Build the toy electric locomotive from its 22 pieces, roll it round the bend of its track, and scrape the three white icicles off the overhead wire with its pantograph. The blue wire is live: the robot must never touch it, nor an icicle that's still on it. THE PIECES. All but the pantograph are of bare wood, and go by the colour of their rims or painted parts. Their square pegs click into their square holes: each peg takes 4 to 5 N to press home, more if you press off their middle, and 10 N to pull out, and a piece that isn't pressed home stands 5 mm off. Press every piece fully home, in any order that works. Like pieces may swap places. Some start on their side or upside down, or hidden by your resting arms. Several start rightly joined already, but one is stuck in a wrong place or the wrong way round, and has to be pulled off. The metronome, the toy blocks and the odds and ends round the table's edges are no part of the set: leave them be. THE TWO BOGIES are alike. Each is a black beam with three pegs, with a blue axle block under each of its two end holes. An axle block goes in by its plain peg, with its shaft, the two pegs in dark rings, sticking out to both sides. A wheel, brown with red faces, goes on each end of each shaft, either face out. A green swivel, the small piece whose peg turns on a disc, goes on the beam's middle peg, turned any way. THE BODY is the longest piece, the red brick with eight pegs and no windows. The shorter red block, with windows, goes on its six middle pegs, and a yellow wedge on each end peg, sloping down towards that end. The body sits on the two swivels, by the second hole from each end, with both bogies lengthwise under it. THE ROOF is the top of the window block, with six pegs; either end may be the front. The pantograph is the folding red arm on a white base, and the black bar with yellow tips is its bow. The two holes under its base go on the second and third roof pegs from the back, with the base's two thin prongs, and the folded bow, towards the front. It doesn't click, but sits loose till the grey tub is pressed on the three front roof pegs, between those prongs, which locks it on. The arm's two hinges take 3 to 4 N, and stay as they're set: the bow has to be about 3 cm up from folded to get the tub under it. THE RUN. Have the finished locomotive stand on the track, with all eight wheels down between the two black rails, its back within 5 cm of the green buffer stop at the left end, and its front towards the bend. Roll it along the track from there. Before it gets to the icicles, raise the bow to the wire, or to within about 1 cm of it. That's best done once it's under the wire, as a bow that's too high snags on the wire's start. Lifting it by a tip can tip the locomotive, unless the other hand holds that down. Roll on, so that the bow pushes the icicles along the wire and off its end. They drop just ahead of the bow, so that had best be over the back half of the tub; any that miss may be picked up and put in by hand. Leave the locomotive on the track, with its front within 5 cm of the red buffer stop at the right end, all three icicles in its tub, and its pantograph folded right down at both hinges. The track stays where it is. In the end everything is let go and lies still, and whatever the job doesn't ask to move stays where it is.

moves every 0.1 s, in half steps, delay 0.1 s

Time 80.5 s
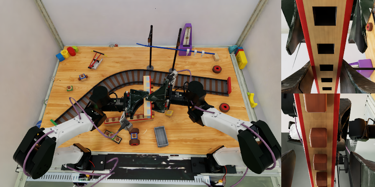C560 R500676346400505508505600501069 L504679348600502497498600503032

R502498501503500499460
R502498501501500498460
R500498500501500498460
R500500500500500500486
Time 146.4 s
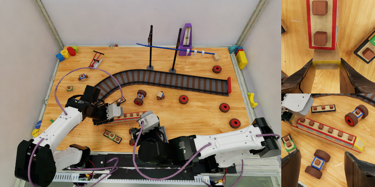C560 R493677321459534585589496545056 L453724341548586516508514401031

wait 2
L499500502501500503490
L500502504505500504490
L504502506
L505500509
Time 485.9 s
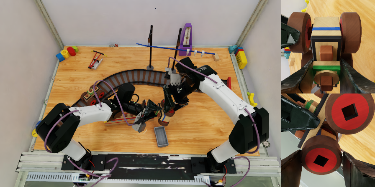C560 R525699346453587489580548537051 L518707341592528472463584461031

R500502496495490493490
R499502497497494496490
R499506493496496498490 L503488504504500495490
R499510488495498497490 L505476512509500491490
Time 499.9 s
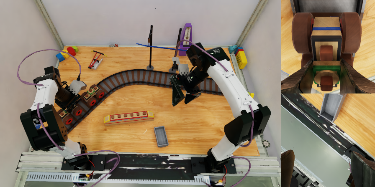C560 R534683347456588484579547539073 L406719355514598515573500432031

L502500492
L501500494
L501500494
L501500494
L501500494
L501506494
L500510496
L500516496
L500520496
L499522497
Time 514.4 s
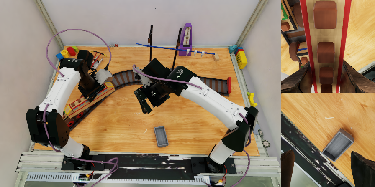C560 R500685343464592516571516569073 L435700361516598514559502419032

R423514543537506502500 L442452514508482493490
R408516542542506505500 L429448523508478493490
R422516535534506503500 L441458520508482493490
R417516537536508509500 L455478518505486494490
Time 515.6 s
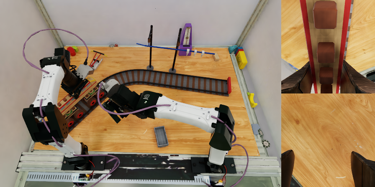C560 R466690345453574549567494574073 L418702365513598518573503432032

R387496536540512531500 L502488514510500494490
R385494535540512533500 L503488508507500495490
R388492532539512535500 L503486508507500495490
R416488530531510527500 L503486508507500495490
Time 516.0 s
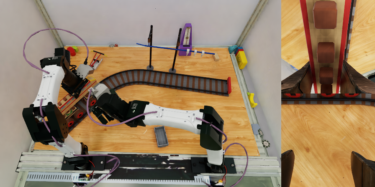C560 R451692346446561558569492572073 L418702366513597519573504432032

R426482528529512528500 L503486508507500495490
R435476528524512528500 L503486508507500495490
R434476525524512528500 L503486508507500495490
R437480520521510526500 L501488507507500495490
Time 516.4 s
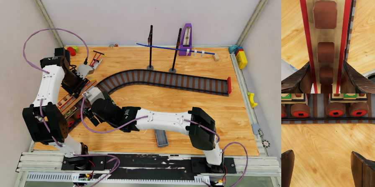C560 R442693347442552563570492571073 L418702366513597519573504432032

R448476519518510522500 L501488507506500496490
R455466520518510522500 L500488504505500498490
R459458520516510521500 L500488504
R457458519515510523500 L500488504
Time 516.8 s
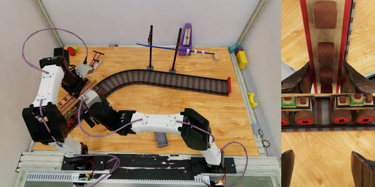C560 R438696347440547565571493570073 L418702367515597520574503432032

R458464517514508520500 L500488504
R459470515514508520500 L500488504
R460472514515508519500 L500488504
R466470515514510518500 L500488504
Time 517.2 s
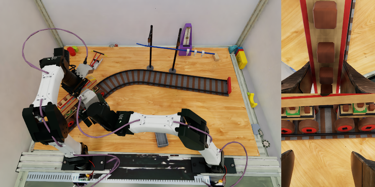C560 R434695348438543566571495570073 L418702367515597520574503432032

R471466515512510517500 L500488504
R478464514511510514500 L498488504
R480464514511510514500 L499490502
R481468515511508514500 L498494499
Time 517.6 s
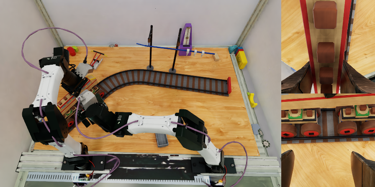C560 R433694347438541567572495570073 L418702367515597521573503432032

R482472514510508512500 L499496497
R482472514510508512500 L499496497
R483474512510508512500 L499496497
R483474512510508512500 L499496497
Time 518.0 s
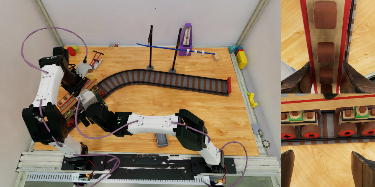C560 R433694348438540567572496570073 L418701368515596522573504432032

R483476512510508512500 L499496497
R483476512510508512500 L501496498
R485476513508508511500
R485478513509508509500
R485478513509508509500
R485478513509508509500
R485478513509508509500
R485478513509508509500
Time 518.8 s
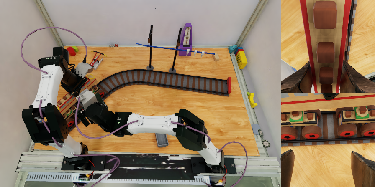C560 R432693348438540567572496569073 L418701367515596522574504432032

R486478511509508509500
R490484506507506508500
R496488505505502504500
R498492504
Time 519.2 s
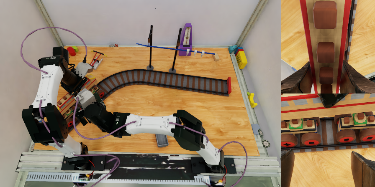C560 R431691349438536570574496567073 L418701368515596522574504432032

R498496504
R499496502
R499496502
R499496502
R499496502
R499496502 L500504500
R499496502 L500508500498498499490
L499512502496498498490
L499516502496496500490
L499518502494496499490
L499522502492494498490
L498522504494494499490
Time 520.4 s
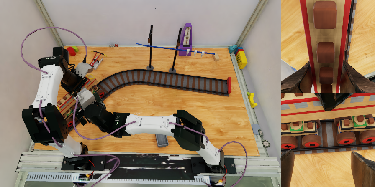C560 R430691349438535570574496567073 L418701367515596522574504432032

L499522502494496499490
L499522502494496499490
L498522504494496499490
L498522504494496499490
L498522504494496499490
L498522504494496499490
L499522502494496499490
L499520502494496499490
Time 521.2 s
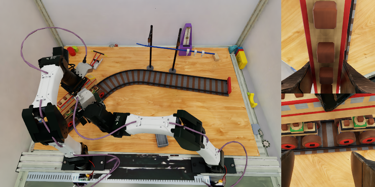C560 R430690349438535570574496567073 L418701367515597521574503433032

L499516502
L500510500
L500510500
L500510500
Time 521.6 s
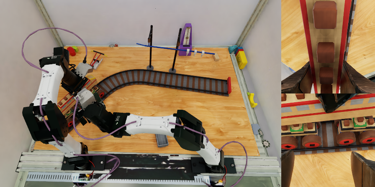C560 R430690349438535570574496567073 L418702368515597520575502434032

L500510500
L498510499
L498510499
L498510499
L498508499
L498508499
L498508499
L499506497
L499506497
L499506497
L499506497
L499506497
L499506497
L498508495
L498506495
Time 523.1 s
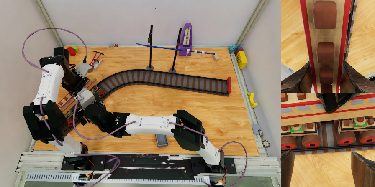C560 R430690349438535570574496567073 L418703368515597520575502434032

L499504497
L498502499
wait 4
L497500496
L497500496
L497500496
hold
hold
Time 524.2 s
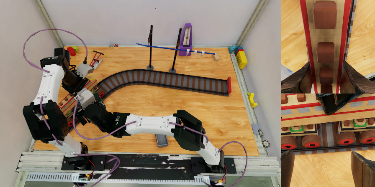C560 R430690349438535570574496567073 L418704368515597519575501434032

L496498498
L498496499
L498496499
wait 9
L498502499497502501490
L500508500
L500512500496502500490
L499518502494502499490
L499522502491502500490
L499526502489502499490
L500518500492502498490
L500508500
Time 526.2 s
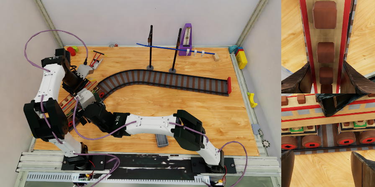C560 R430690349438535570574496567073 L418706368515598516575499434032

hold
hold
hold
hold
hold
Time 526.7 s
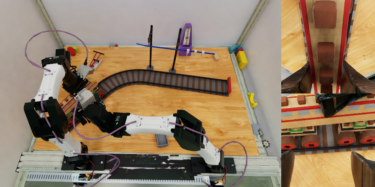C560 R430690349438535570574496567073 L418707368515598515575499434032

hold
hold
hold
hold
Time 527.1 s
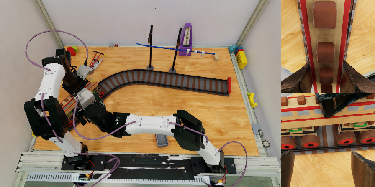C560 R430690349438535570574496567073 L418707367515598514575498434032

hold
hold
L504500502504500502490
L503500504505500503490
L503500504505500503490
L501500503505500503490
hold
hold
L502502501
L502504501505502503490
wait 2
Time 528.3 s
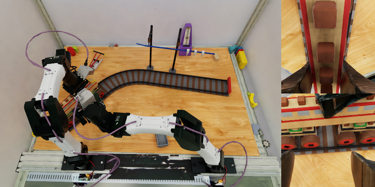C560 R430690349438535570574496567073 L418707367516598514575498434032

hold
hold
hold
hold
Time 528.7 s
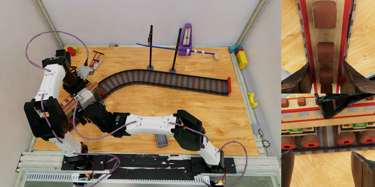C560 R430690349438535570574496567073 L418707367516598515575498434032

hold
hold
hold
hold
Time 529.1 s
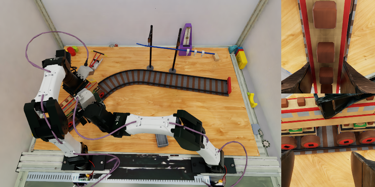C560 R430690349438535570574496567073 L418707367515598516575499433032

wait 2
L499500502
L499502502
L499504502498500499490
L499506502
L499506502
L499508502
L499508502
L499508502
L499508502
L499508502
L499508502
L499506502
L499506502
L499506502
L499506502
L499506502
L499506502
L499506502
L499506502
L501506503
L501506503
L501504503
L501504503
L501504503
L501504503
L501504503
L501504503
hold
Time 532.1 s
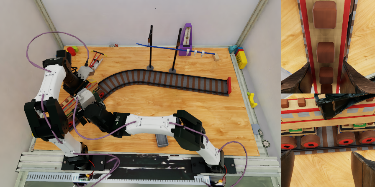C560 R430690349438535570574496567073 L418708367515598515574499433031

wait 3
L500500500497500501490
L502502501
L503512495493500501490
L504522488489500499490
